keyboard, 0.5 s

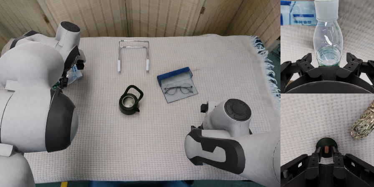R 250 810 167, 0 100 0, 99 0 -15, 25. L -409 811 437, -45 87 -20, 40 -1 -92, 85. Camera 852, -2 91 41, 100 2 0

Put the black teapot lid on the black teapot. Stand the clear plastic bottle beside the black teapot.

R> r1 s1 x25 L> a5 f10 s2 x55
